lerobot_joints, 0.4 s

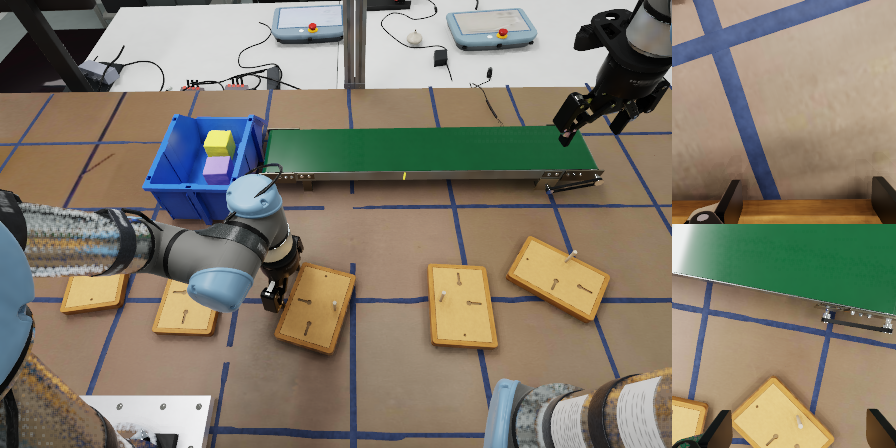R joints 71 -94 105 -106 -91 -30, 498 -411 276, 7 -8 -99, 20 -98 9, 88. L joints -107 -103 -137 -30 90 -90, 338 130 10, 0 0 -100, 96 -28 0, 88. Camera 3 -7 746, 56 4 -83, 2 -100 -4
{"right_j1.pos": 70.9, "right_j2.pos": -93.6, "right_j3.pos": 104.8, "right_j4.pos": -106.3, "right_j5.pos": -90.8, "right_j6.pos": -29.7, "right_grip.pos": 100, "left_j1.pos": -106.9, "left_j2.pos": -103.1, "left_j3.pos": -136.7, "left_j4.pos": -30.2, "left_j5.pos": 90.3, "left_j6.pos": -90.1, "left_grip.pos": 100}

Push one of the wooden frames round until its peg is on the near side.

{"right_j1.pos": 70.9, "right_j2.pos": -93.6, "right_j3.pos": 104.8, "right_j4.pos": -106.3, "right_j5.pos": -90.8, "right_j6.pos": -29.7, "right_grip.pos": 100, "left_j1.pos": -120.1, "left_j2.pos": -109.1, "left_j3.pos": -127.7, "left_j4.pos": -33.9, "left_j5.pos": 90.5, "left_j6.pos": -69.7, "left_grip.pos": 100}
